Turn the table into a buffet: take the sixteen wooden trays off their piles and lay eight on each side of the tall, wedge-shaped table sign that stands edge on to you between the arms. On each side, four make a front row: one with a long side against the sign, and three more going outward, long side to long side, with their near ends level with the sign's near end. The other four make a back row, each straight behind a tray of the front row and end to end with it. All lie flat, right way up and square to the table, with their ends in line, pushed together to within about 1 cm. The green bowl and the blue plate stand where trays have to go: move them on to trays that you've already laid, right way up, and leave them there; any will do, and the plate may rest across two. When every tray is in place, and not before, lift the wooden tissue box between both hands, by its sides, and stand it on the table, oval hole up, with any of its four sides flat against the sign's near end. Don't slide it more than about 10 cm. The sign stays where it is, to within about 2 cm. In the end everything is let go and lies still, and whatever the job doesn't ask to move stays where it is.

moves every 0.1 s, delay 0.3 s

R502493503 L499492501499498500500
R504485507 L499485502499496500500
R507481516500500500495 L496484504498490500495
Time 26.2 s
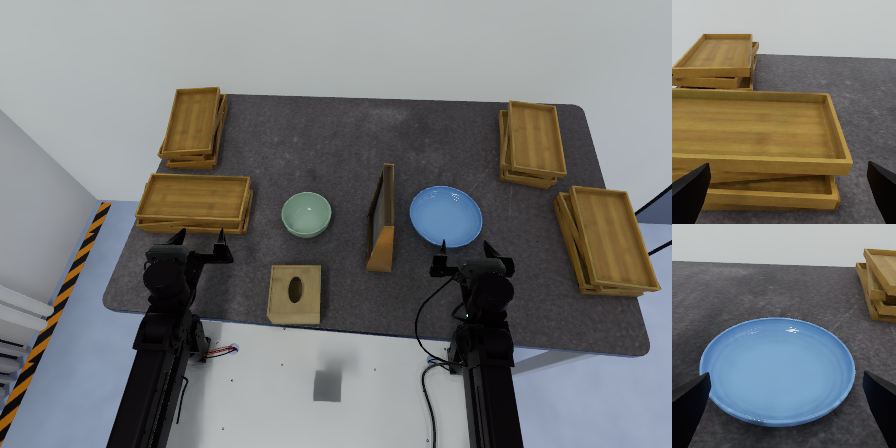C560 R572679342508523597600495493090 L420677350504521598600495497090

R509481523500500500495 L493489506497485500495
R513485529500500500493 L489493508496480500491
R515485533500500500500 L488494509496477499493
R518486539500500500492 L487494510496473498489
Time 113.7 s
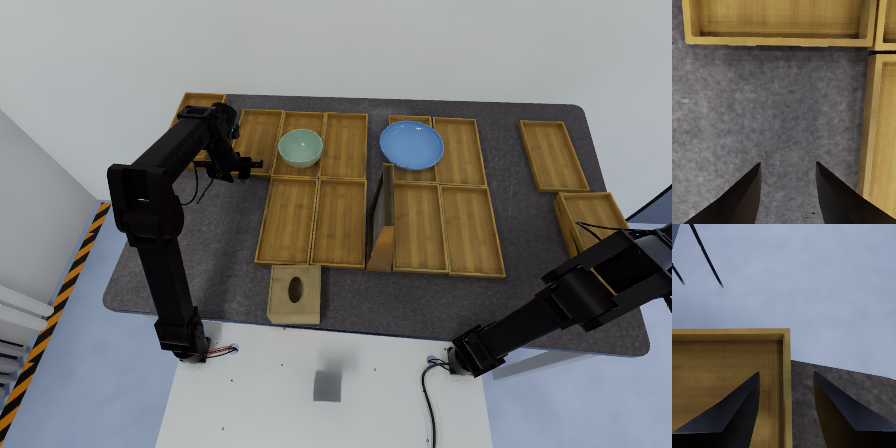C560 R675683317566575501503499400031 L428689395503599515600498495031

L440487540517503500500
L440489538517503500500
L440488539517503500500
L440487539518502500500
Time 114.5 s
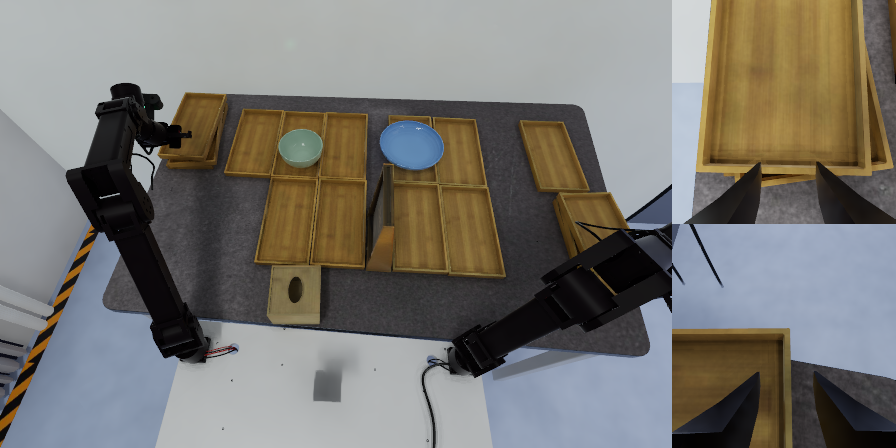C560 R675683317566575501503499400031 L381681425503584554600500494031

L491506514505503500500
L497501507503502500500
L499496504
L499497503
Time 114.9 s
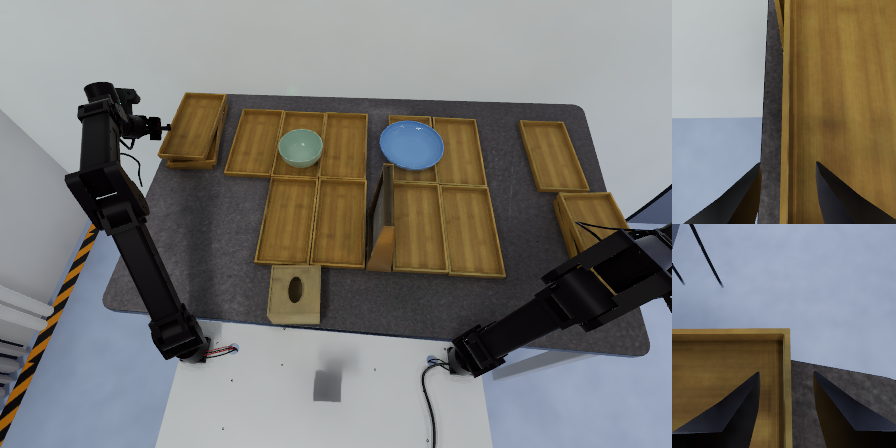C560 R675683317566575501503499400031 L368682435504577564600500494031

L500500502
L500500502
hold
hold
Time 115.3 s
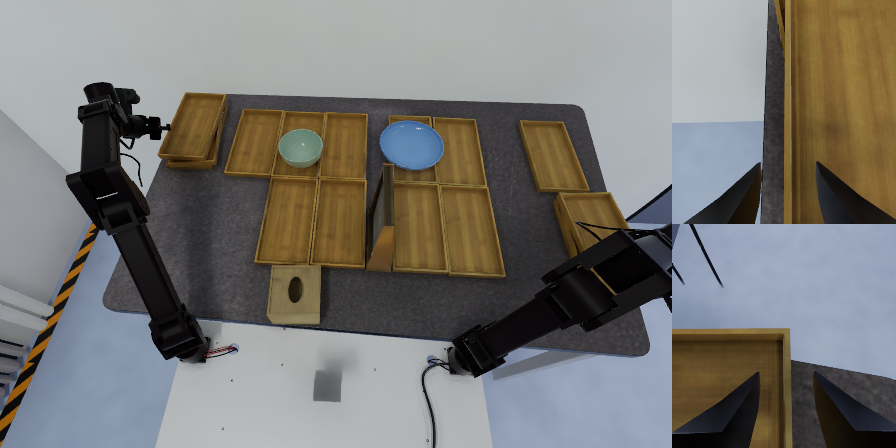C560 R675683317566575501503499400031 L367682435505576565600500493031

hold
hold
R504511500 L500511505
R509522501 L500522510
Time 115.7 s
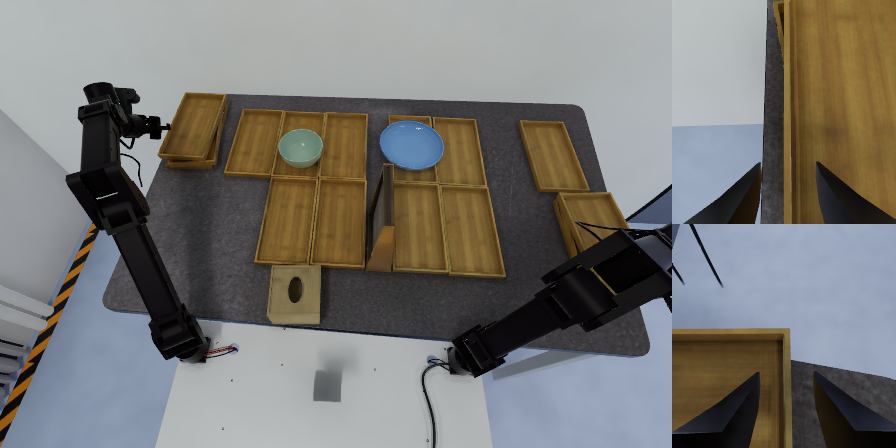C560 R675683317566575501503499400031 L367682436505576565600500492031

R511529501 L501528512
R510528501 L502526512
R508520502 L501516510
R506515503 L499511508
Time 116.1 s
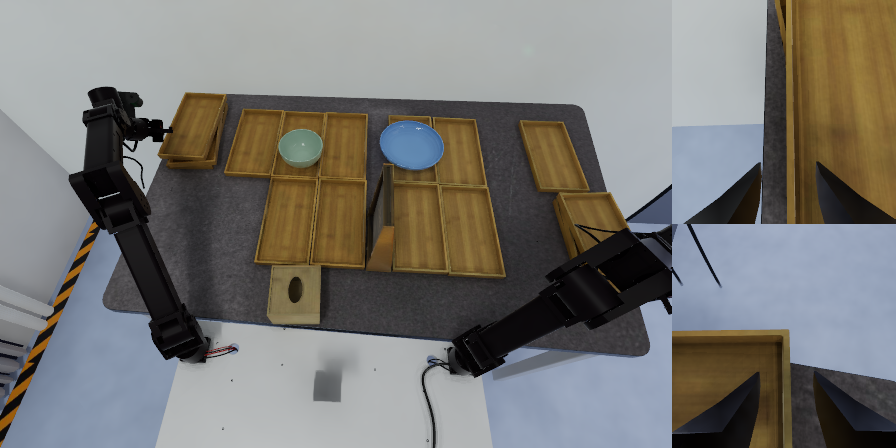C560 R677688317566575500502499400031 L367688438506576565600500492031

R504508503 L498504505
R502505502 L499501503
R500503501501499501468 L499498501501499500469
R500503501501499501468 L499497501501499500469
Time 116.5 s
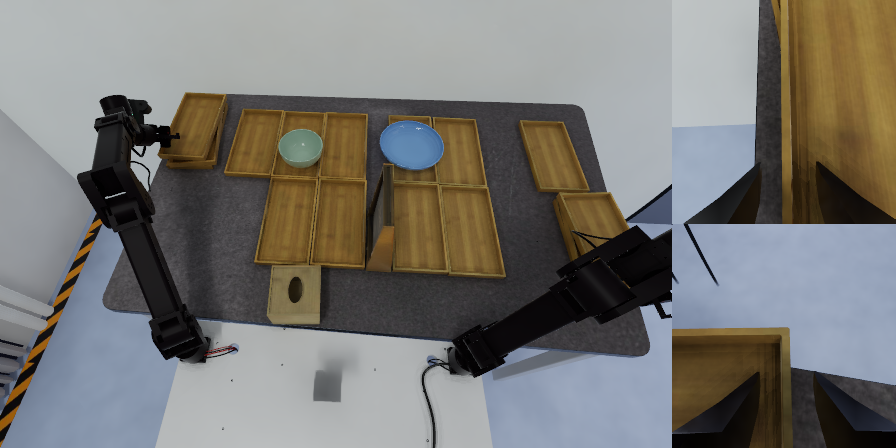C560 R680695317566575500502499400031 L368695441506576565600500491031

R500503501500500501482 L500498501500499500482
R500502501500500501495 L500497501500499500495
R499502501500500501495 L500497501501499500495
R499502500500500501495 L500498501501500500495
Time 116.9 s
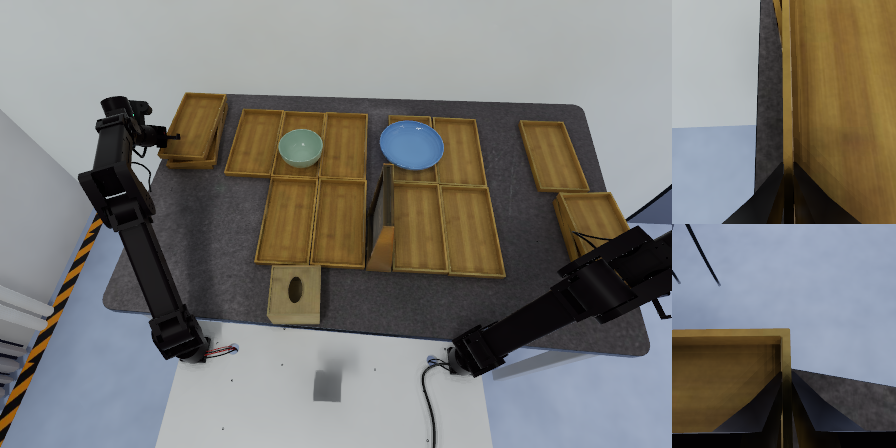C560 R680695317566575501502500400005 L368696441506576565600500491005

R499502500 L500497501
R499502500 L500497500
R499502500 L500498500
R499502500 L500498501
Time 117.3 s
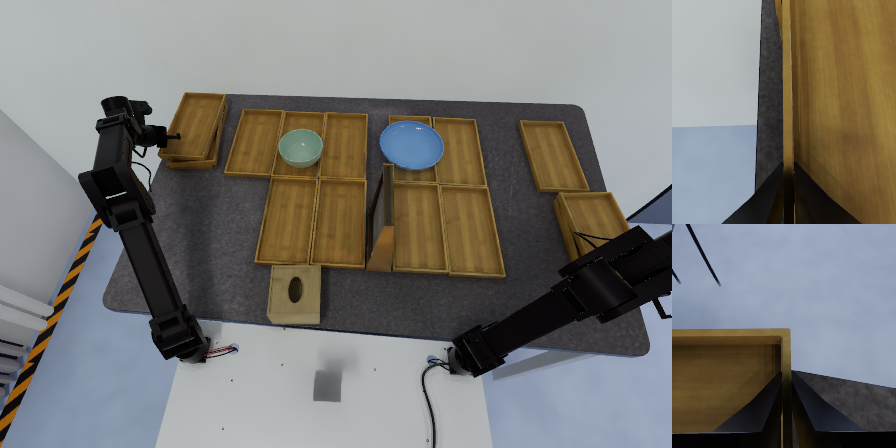C560 R681695317566575501502500400005 L368696441506576565600500492005

R499502500 L500498501
R499502500 L500498501
R498502500
R498502500
R499501500
hold
R499501500
R499501500
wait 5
R499492500 L500491500
R499484500 L500482500
R498473503 L503474495
R500462508 L505473490
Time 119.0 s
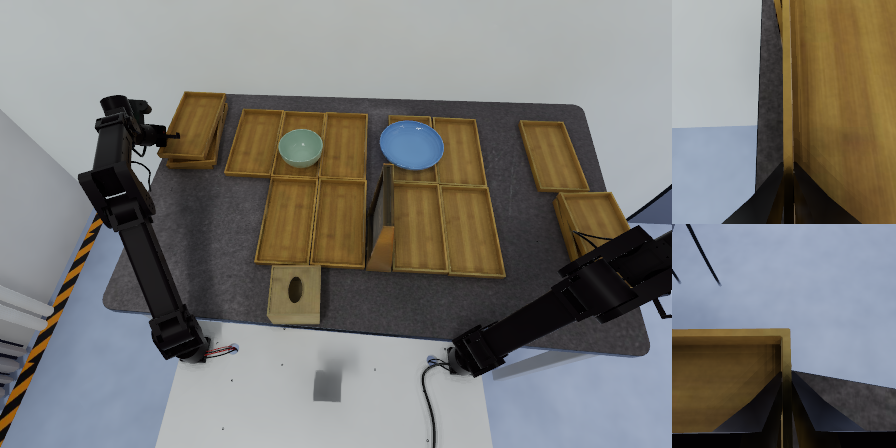C560 R681695317566575501502500400005 L367695441506575566600500492005

R496461521501500495495 L512478478
R493463531503501494495 L516482469
R483473546504502494495 L520490462
R477478555504503495495 L522496461
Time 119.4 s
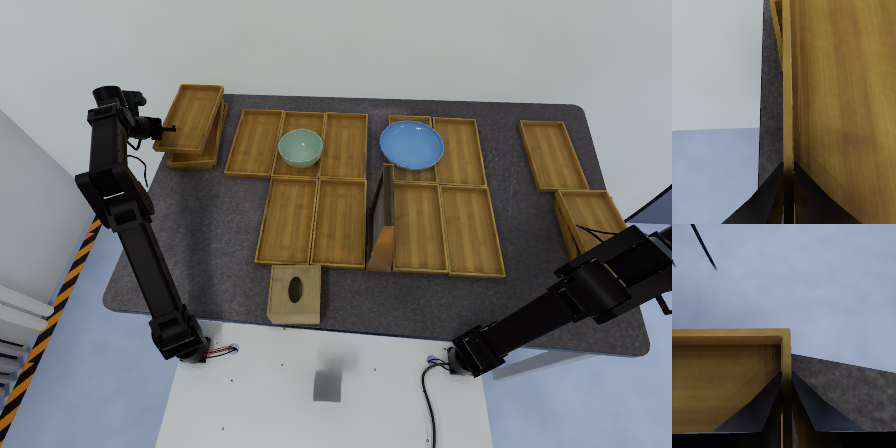C560 R677690319561579499503497400005 L368686439506575566600499492005

R474481561504504494495 L525499455
R474484561505505495495 L528499451
R475485559505506495495 L530497445
R475485559505506495495 L531497442502498501495
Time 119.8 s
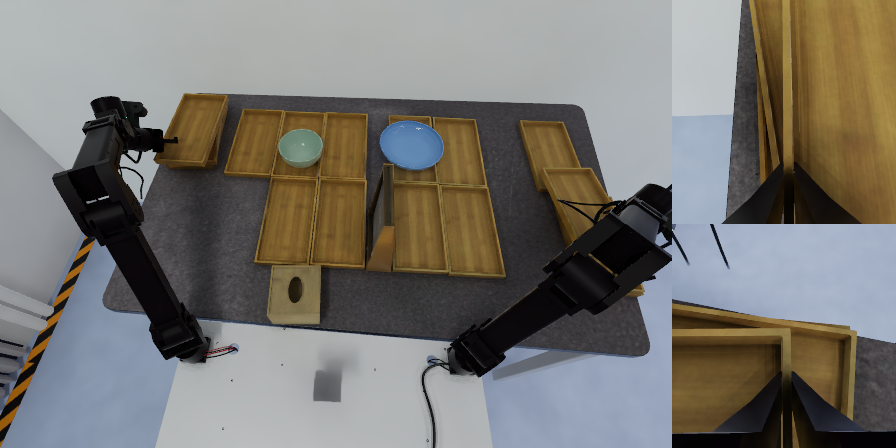C560 R668685337562579499504496400005 L376684423507576564600499491005

R474485560505506495495 L531497440502498501495
R473486560505506495495 L531498440
R474487558505506495495 L530500440
R474487557504506496495 L530503439
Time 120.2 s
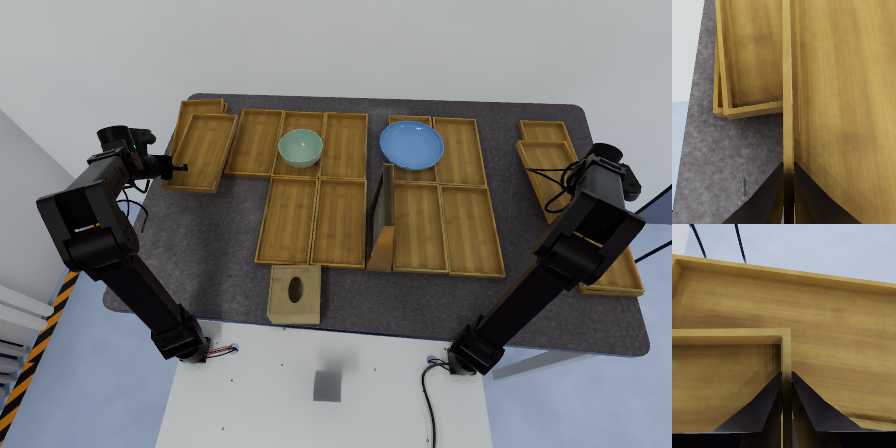C560 R656684360562578498502496400005 L387684400507576565600498491005

R478489551504506496495 L529507441
R480490544504506496495 L529510442500498501495
R485497535503505496495 L524517454
R489502530503504495495 L519524465
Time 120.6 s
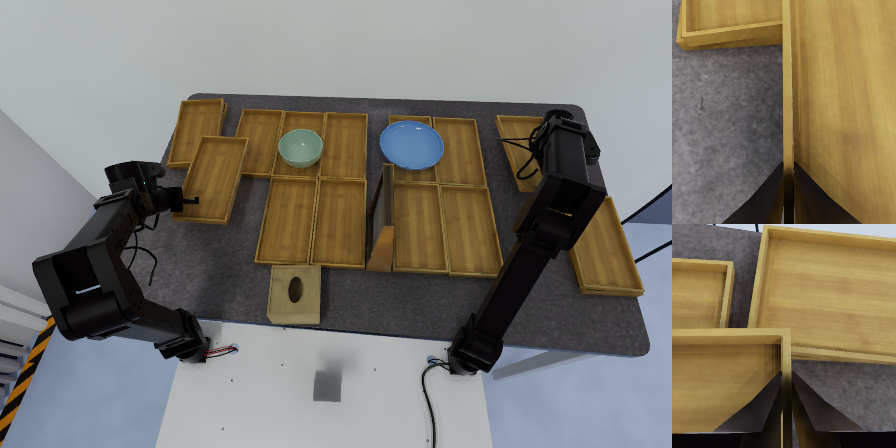C560 R645683384562578496499496400005 L398685376507574566600499491005

R495512521503504495495 L512532480499497501495
R499518513503503495495 L507534492
R504516508504503495495 L502529500501497501495
R508511507506503495495 L500522504502498501495
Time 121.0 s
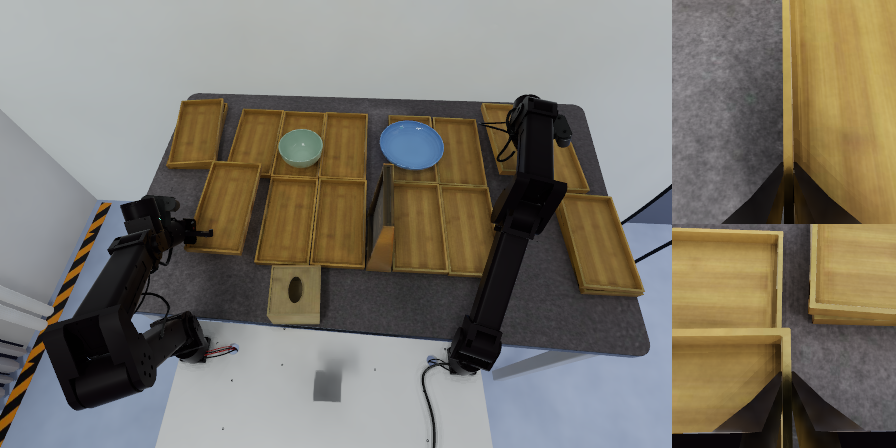C560 R637687397562578495496496400005 L407692359507575566600499491005

R509505508507502495495 L499514505503498502495
R509499507506502495495 L499511504502498502495
R508492505504501495495 L498505502
R508491504504501495495 L497501501
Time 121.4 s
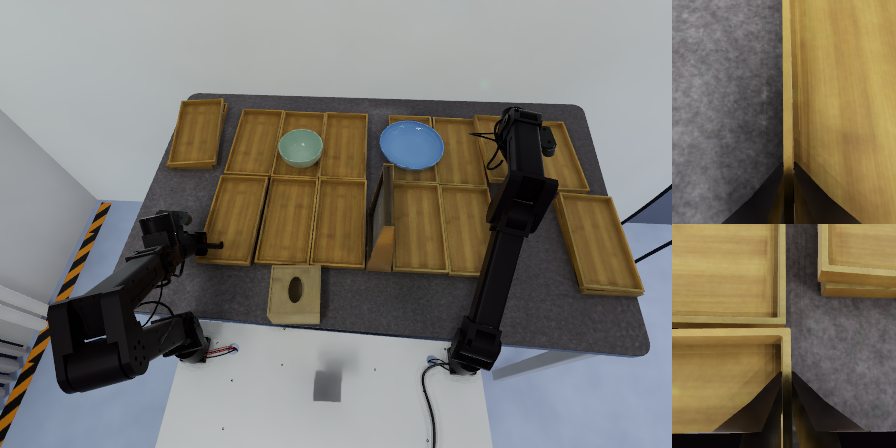C560 R635697398562578492495495400005 L410703358507576565600498492005

R508490504503501495495 L498500500
R508489503503501495495 L498500499
R508489503503501495495 L498500499
R508489503503501495495 L497500498
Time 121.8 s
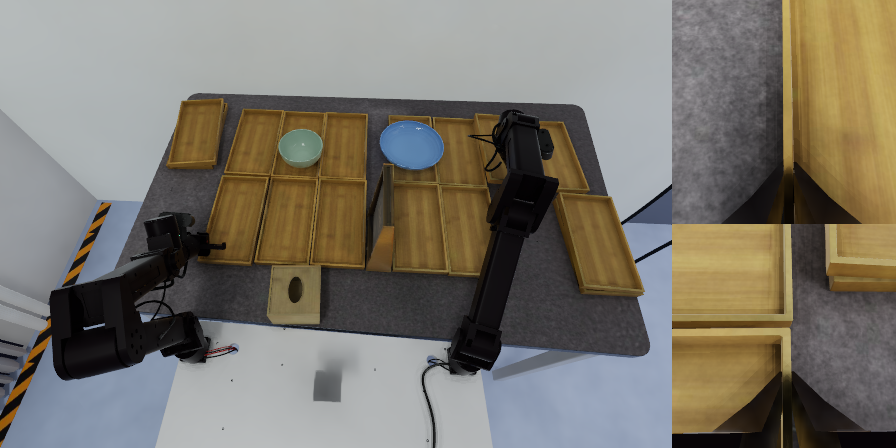C560 R636699399562578494494497400005 L410705359506575566600499493005

R507489502502501496495 L498500499
R505491503502500498495
R502494502
R500497502
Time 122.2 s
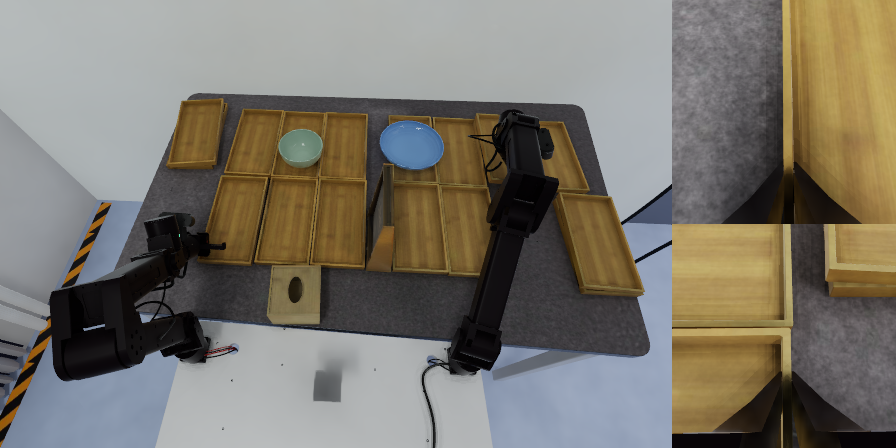C560 R637698399564576494494497400005 L409705359505575566600499494005

R500499502
hold
hold
hold
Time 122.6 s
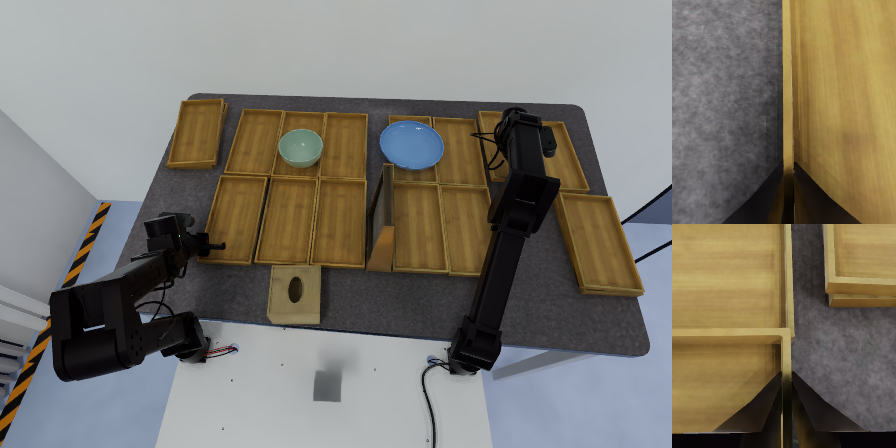C560 R638696399565576495494498400005 L409705359504575566600500494005

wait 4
R500500500
hold
hold
R500506500
R500512499
R499516499
R500515500
R500512501
R500512500
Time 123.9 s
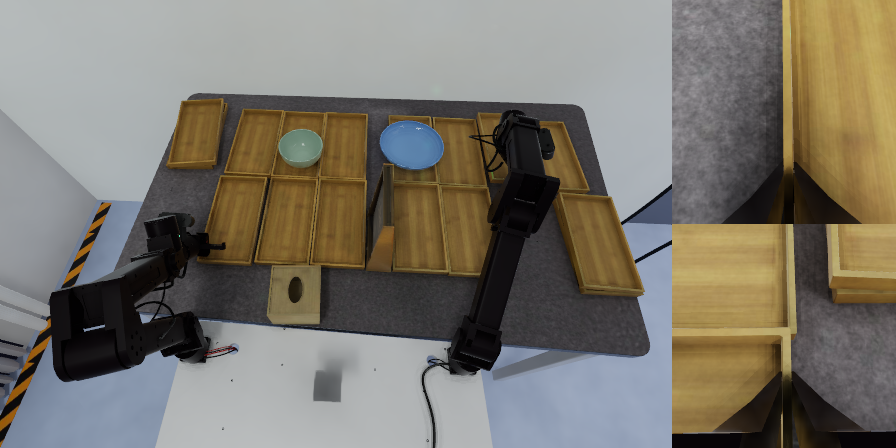C560 R638699399565576495494498400005 L409705359504575566600500494005

R500508499
R500503500
hold
R499502499
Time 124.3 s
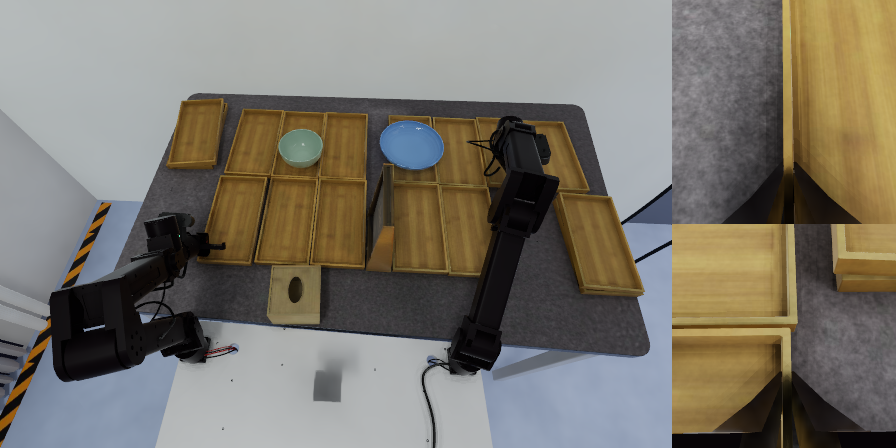C560 R638703399565575495494499400005 L409705359504575566600500494005

R500502499
R500502499
R499502499
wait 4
R500501499 L503500503
L505500506
R500501498 L505500507
R500501498 L504500506
R501502498 L502501504
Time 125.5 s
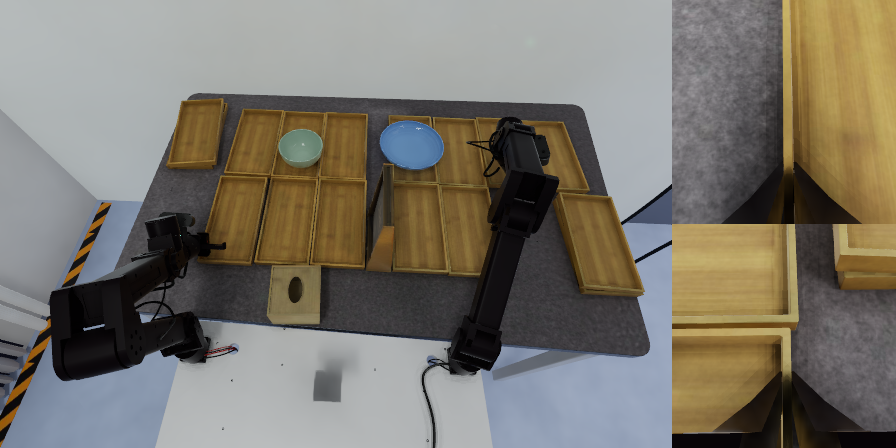C560 R638704399565576495494500400005 L410706360504575566600500494005

R501502498 L501502502
R500502498499500500521 L501502500500501500521
R500502498499500500521 L501502499500501500521
R500501498499500500515 L501503498499501500516
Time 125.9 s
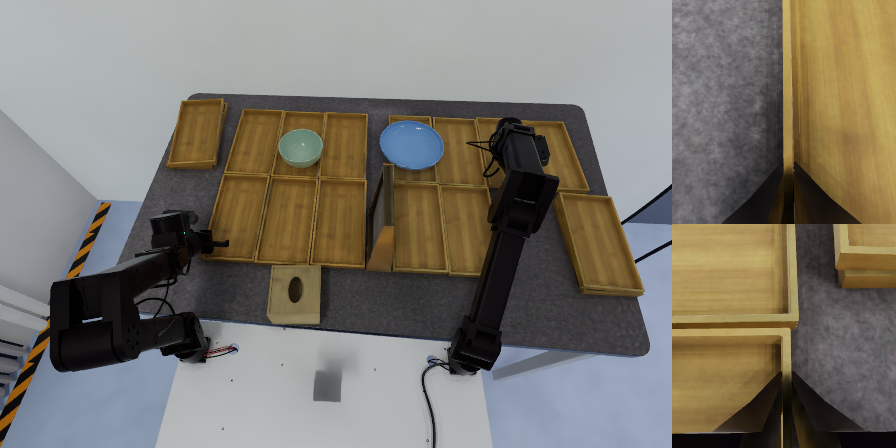C560 R638704399565576496493500400005 L411706361504574567600500494005

L500504496
L500505496
L501505496
L501504497
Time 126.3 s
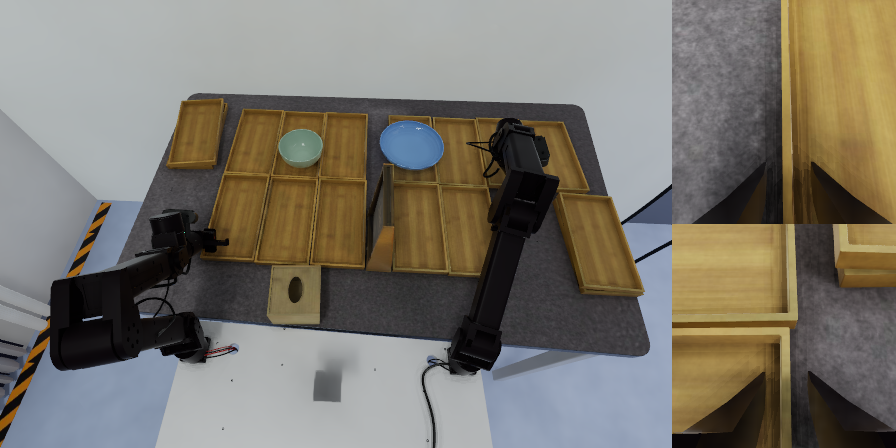C560 R638705399565576496493500400025 L411705362505573568600500494025

R499495499 L501498496
R497490499 L500493495
R494483500501500500507 L499485494500500500506
R492479502501499499507 L499481492500500500506
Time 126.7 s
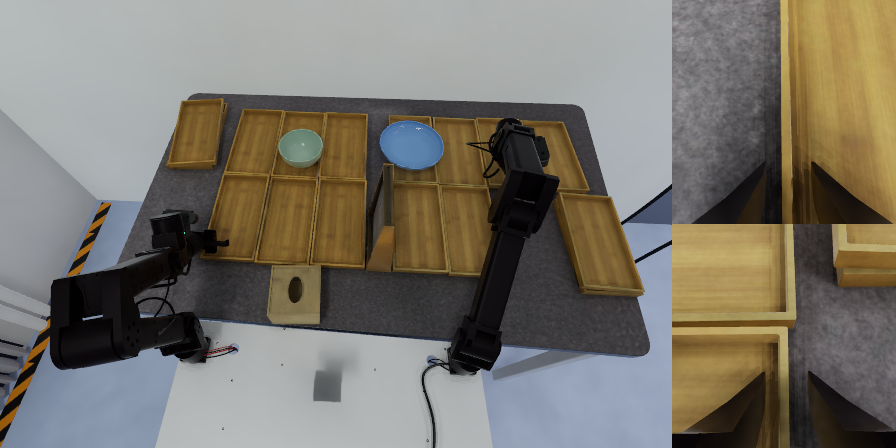C560 R638705399565576495493499400025 L411706362505574567600499494025

R492474500501497500500 L498476494
R493471496500496500500 L497474495
R505476489499489501500 L492479509500500500500
R514485483499483502500 L488486521500499500500
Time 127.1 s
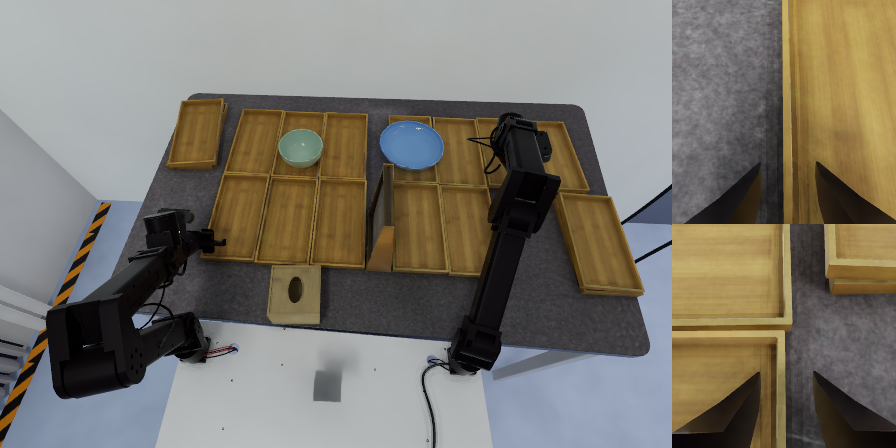C560 R636699399565576496494500400031 L411700359504574567600499494031

R527491480500477503500 L480489539502498500500
R534492479501473503500 L474488552504498501500
R536492479501469503500 L471488560505498501500
R535493479500467503500 L471489561505498501500
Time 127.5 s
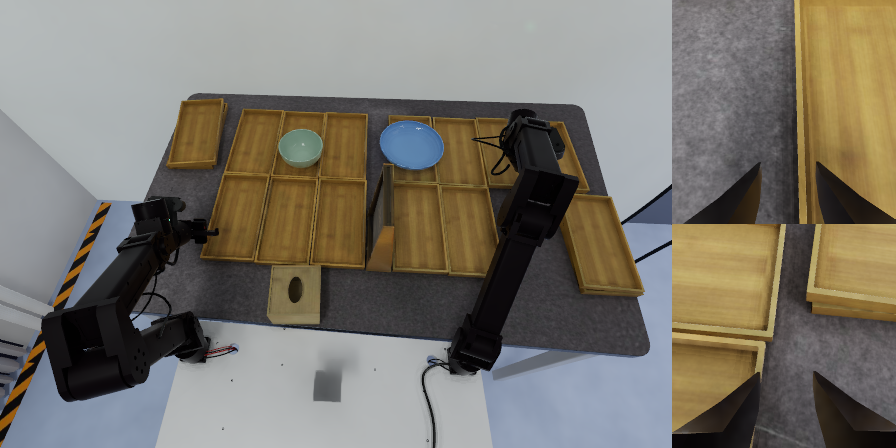C560 R638691392563577503508498400031 L407693364504575567600499495031

R536492478500466502500 L471490561505498500500
R535492478500466502500 L471492560505498500500
R534492477499466501500 L471492560505497500500
R533493476499465501500 L471493560504497500500
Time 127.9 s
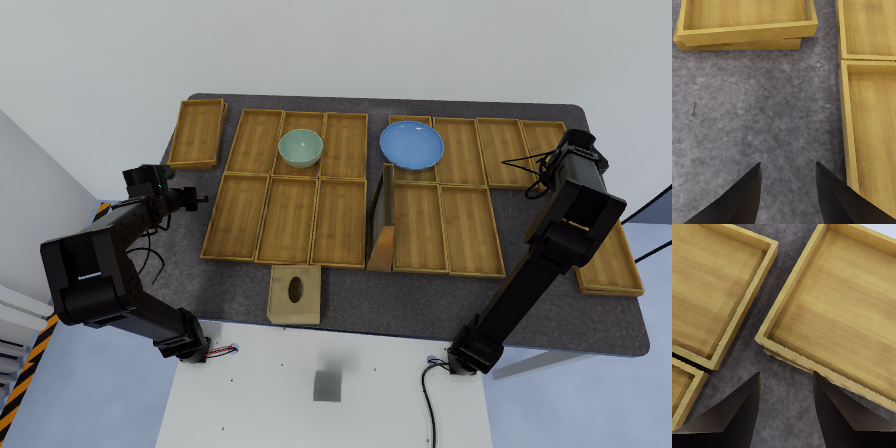C560 R651689379553581523540499408031 L397690386501572570600499499031

R533493475499465501500 L471493560504497500500
R533494475498465502500 L471495558503497500500
R530497474497465502500 L471497556502497500500
R528498473497465502500 L471498556502497500500
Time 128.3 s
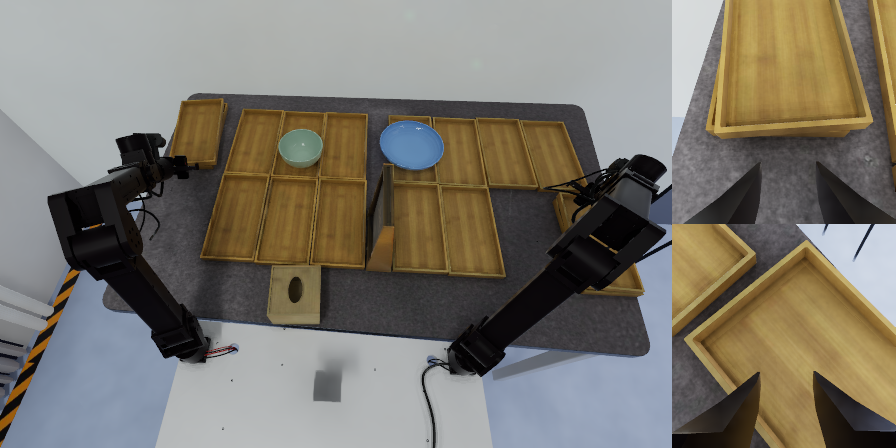C560 R665686367538584539571500430031 L387686411499567574600500501031

R525499476498468502500 L473500551501497500500
R521502479498471502500 L475503547501496500500
R512509487499477502500 L481510536500497499500
R506515493500482503500 L486517526
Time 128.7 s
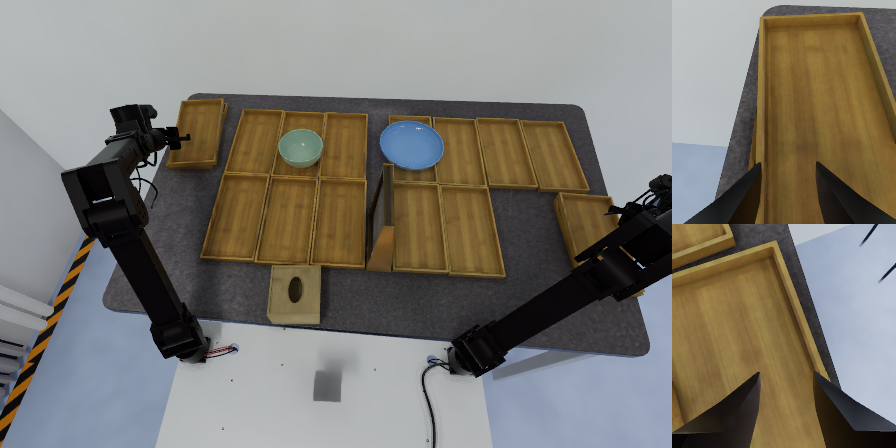C560 R680684354520586547592500461031 L377683434497563578600500504031

R500511501501489502500 L493516513
R496505504502494502500 L497510504
R497499506503497501500 L499504501
R497499507503498501500 L499503501
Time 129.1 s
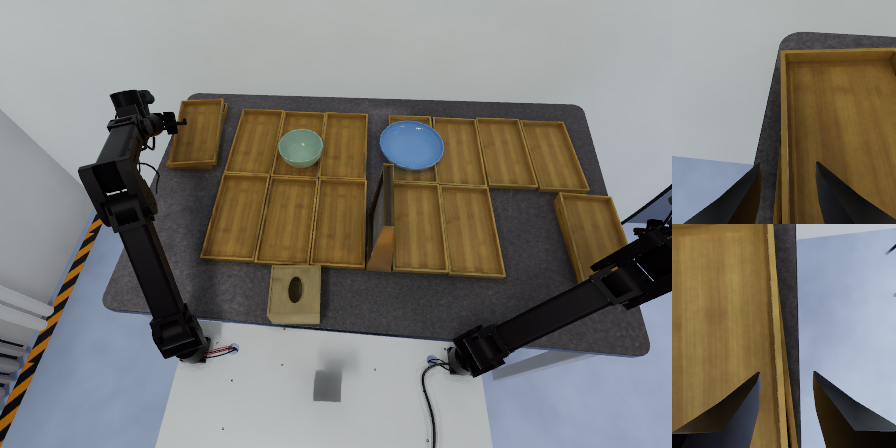C560 R686687347507588547599500484031 L371685447495562578600500506031

R497501507503498502500 L499504501
R497501506503498502500 L499503501
R498501505502498501500 L499503500
R499500503
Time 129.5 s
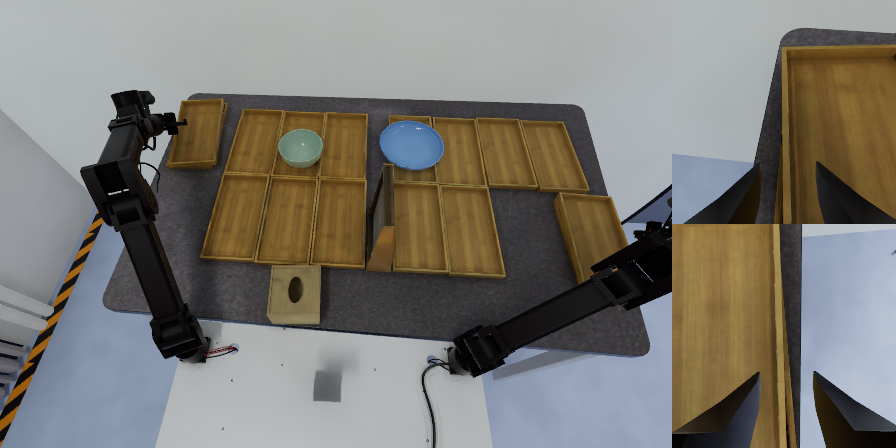C560 R686687347506588547599500486031 L371686448495562578600500506031

R499501502
hold
hold
hold
